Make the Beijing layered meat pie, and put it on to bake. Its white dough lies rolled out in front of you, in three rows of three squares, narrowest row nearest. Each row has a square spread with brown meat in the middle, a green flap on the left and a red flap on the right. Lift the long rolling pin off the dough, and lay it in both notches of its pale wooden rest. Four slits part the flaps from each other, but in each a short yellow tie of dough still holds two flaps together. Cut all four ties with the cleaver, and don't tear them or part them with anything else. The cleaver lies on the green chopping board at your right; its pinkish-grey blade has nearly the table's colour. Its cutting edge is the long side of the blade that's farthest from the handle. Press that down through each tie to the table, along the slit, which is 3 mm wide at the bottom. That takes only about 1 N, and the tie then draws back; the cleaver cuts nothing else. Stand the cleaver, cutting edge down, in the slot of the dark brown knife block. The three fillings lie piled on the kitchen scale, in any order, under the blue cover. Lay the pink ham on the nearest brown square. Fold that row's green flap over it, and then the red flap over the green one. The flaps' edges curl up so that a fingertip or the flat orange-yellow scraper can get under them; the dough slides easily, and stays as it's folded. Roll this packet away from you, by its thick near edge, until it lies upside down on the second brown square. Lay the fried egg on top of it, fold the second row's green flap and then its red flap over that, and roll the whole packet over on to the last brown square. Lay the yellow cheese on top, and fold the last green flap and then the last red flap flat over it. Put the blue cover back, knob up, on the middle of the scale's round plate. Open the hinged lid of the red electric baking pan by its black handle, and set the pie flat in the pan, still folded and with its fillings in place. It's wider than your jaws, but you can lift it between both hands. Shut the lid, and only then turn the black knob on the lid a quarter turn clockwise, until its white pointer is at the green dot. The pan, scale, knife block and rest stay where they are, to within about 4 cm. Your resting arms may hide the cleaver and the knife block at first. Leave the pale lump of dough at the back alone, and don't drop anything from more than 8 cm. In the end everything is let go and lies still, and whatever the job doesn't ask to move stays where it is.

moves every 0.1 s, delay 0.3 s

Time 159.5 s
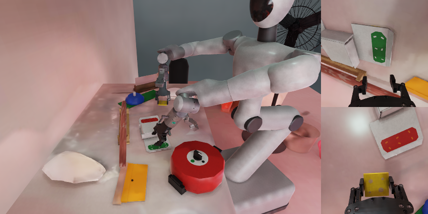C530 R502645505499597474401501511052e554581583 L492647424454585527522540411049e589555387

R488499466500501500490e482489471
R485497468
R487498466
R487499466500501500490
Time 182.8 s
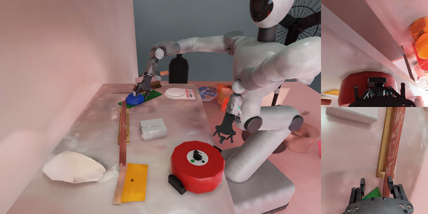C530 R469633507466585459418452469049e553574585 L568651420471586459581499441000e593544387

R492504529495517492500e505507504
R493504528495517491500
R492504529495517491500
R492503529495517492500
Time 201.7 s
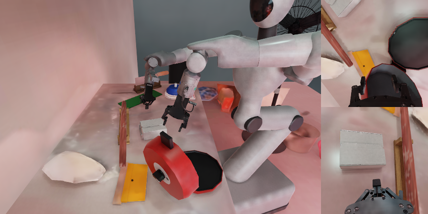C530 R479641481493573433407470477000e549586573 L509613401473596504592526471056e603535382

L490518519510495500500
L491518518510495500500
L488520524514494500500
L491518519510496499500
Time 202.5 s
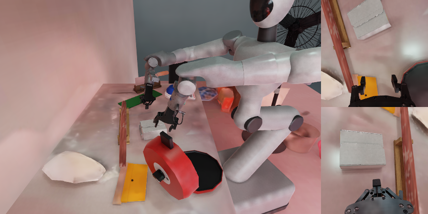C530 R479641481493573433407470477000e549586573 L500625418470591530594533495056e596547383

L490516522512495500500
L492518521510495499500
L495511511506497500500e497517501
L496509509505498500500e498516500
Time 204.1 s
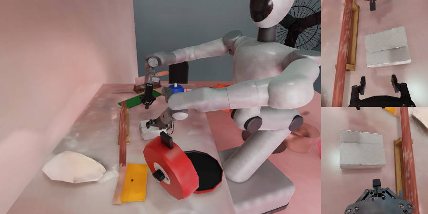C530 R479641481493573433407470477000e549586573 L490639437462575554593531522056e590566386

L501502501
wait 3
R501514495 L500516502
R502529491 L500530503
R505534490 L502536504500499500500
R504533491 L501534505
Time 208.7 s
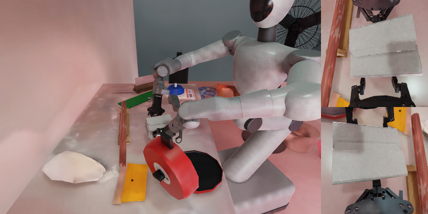C530 R492646455491575435407470478000e547593562 L499645427461576551592530526057e599570378

R526491462497497500500 L519493489503503501500
R524490465497497500500 L517495492502503501500
R524490465497497500500 L517494492502503501500
R526491463498497500500 L519493489503504501500
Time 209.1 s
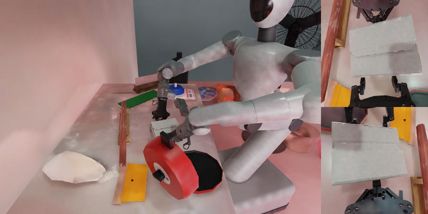C530 R499645445491575435407470479000e547597556 L506645417460576551592530526057e606569373

R525490466497497500500 L517495491502504501500e516505493
R524488465497497501500 L516495491502503501500e516506494
R525489463497498501500 L519494489503503501500
R524489466497497500500 L516496492502503501500
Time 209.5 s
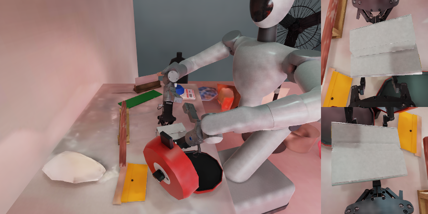C530 R506645434492575435407471478000e546599550 L513645406461576551592530526057e614568369

R523489467497497500500 L516496492502503500500
R525490464498497501500 L518495488503503501500
R523489466497497501500 L515495491503503501500
R523488467497497500500e505506475 L515496490502503501500
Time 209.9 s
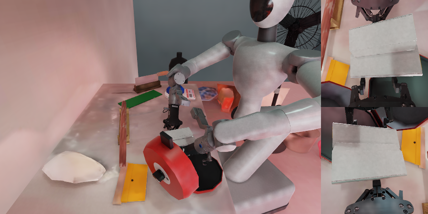C530 R513644425492575434407471478000e547600543 L520644397460576551592530526057e621569367

R524489465498498500500e506506473 L517496489502503501500
R524488467497498500500 L516497490502503500500
R520492472497498501500 L512499494502503501500
R518496475497498501500 L510501498502503501500e506506499
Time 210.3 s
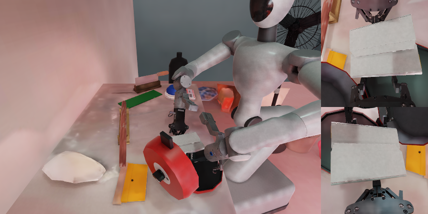C530 R520644415492575435407470478000e548602534 L527644387460576552592530526057e627569365

R518496477497497500500 L510503499502503500500e504507500
R514494481498498500500 L506501503503503501500
R511496484498498500500 L503502506503503501500
R510497486497498500500 L502503508502503501500
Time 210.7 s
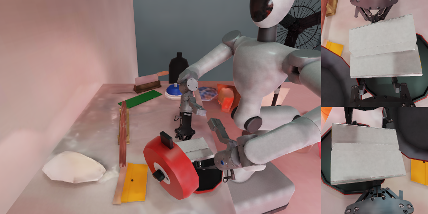C530 R525644407492575434407470478000e550603528 L533645379460576551592530526057e631570365

R509498487497498501500 L501503510502503501500
R509497488497498501500 L501503510502503501500
R509495487497497500500 L501503510502503501500
R509495487497497500500e498496495 L500503510502503501500
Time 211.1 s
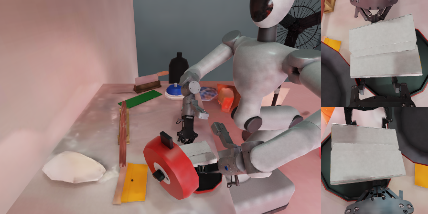C530 R527646404492575435407471478000e551604525 L535647377460576551592530526057e632571364

R510495487497498501500 L501503509502504501500
R508493489497498501500 L499501511502503501500
R507492490497498501500 L498499513502503500500
R507491491498498501500 L498498513502503500500
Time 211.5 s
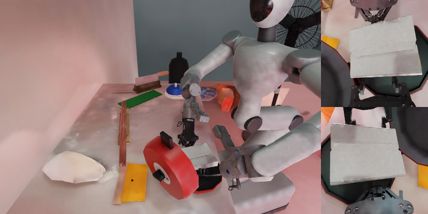C530 R528649403492575435407471478000e551604524 L536649375460576552592530526057e632571365

R507491491498498500500 L498498513502503501500
R506490491497498500500 L497497513502503501500
R506490491497497500500 L497497513502503501500
R506490491497497500500 L497497513502503501500
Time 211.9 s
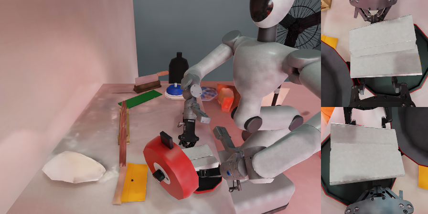C530 R528649403491575435407470478000e551604524 L536650375461576552592530526057e631572365

R506490491497498501500 L497497513502503501500
R506490491497498501500 L497497513502503501500
R506491492497498500500 L497497514502503501500
R506491492497498500500 L497497514502503501500
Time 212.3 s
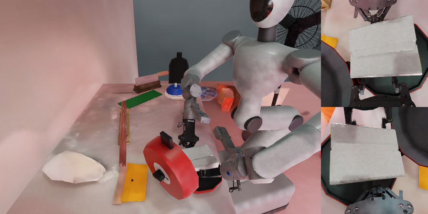C530 R528649402492575435407471477000e551604523 L536650375461576552592530526057e631572365

R506491492498498500500 L497497514502503501500
R505495494498498500500 L496501516502503501500
R505499496497498501500 L496505518502503501500
R505502495497498501500 L496508517502503501500
R507504494498498500500 L497509516502503501500
R506502492498498500500 L497507514502503501500
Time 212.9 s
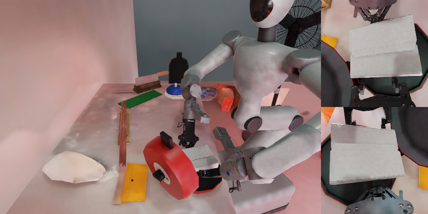C530 R528649403492575434407470478000e551604524 L536651375460576551592530526057e631572365

R507500491497498500500 L497505513502503501500
R507497491497498500500 L497503512502503501500
R507495492497498500500 L498501512502503501500
R506495496497498500500 L498499509502503501500
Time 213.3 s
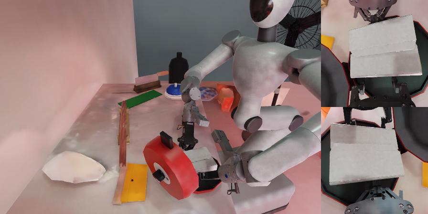C530 R528654404491575435407470478000e552605524 L536655376461576551592530526057e630573365

R504497499498498500500e496497505 L499498505502503501500
R502499502e496497507 L499498501502502501500
R500499505 L499498497
R499499507 L501499493
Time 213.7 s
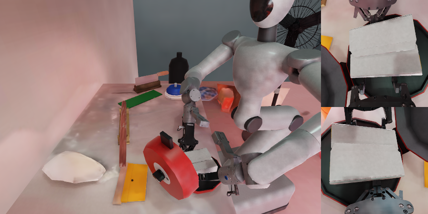C530 R529655404492575434407470478000e552606525 L536656376461576553592530525057e629574365

R498499509 L502499492
R499487506 L502487494
R499476504 L501477497
R498458502 L499459496
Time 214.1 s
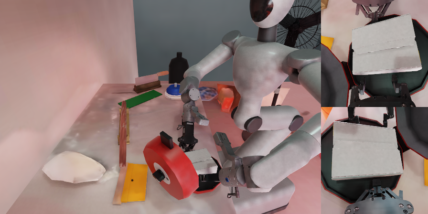C530 R528655406493574433408470477000e551605528 L536655374461575554592530525057e629574365

R497447502 L499448497
R497463499 L498464497
R497486498 L498487499
hold
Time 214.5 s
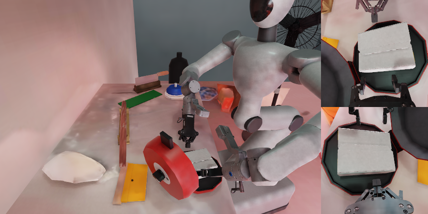C530 R529644408493574433407471477000e549603530 L537644373462575554593529524057e631571365

hold
hold
hold
hold
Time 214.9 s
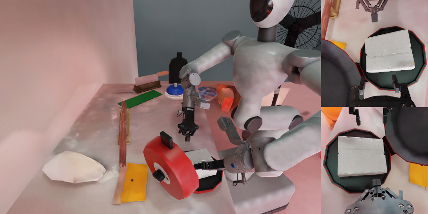C530 R528638408493574433408470477000e547600531 L537638373461574554592530524057e633569364

hold
R497498515499500500540 L500496501496503499460
R494497529499500500540 L500491502493506497460
R490498537500500500540 L497486505493508497460
R495499523500500500540 L496490505495505499474
R494499523500500501529 L496491504495505499488
R494498530500500500515 L498490504493507497500
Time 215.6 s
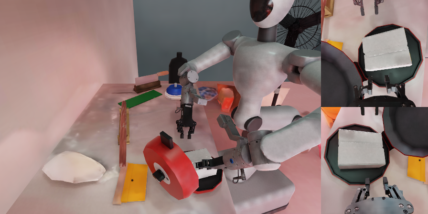C530 R526636415493573432408470477035e546600537 L538636373467579551594528517020e632567364

R490497537 L497487505492507497500
R494498524 L497490504495505499500e493486502
R494499524 L497491504495505499500e491484502
R494498530 L498490503492506497500
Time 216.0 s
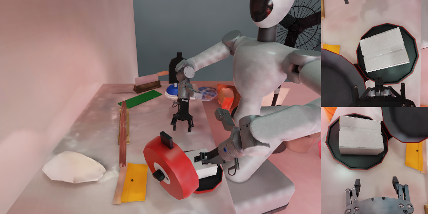C530 R523635427493573433408470477069e546599548 L537632374474585546596526507000e629565365

R490497537 L498487505492508497500
R494498524 L498491504495505498500
R494499524e508501519 L497491504495505498500
R494498530e510500524 L498490504493507497500e488481506
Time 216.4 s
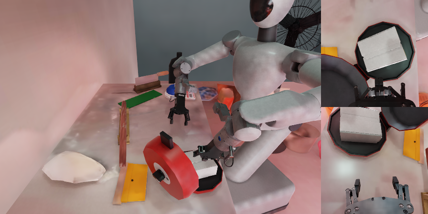C530 R520634438493573432408470477069e548597558 L537628375481590540597522497000e625559366

R491498536 L497487505492508498500e487476507
R494499524 L498490502494505499500
R494499524 L498491503494505498500
R494498530 L499490503493507497500
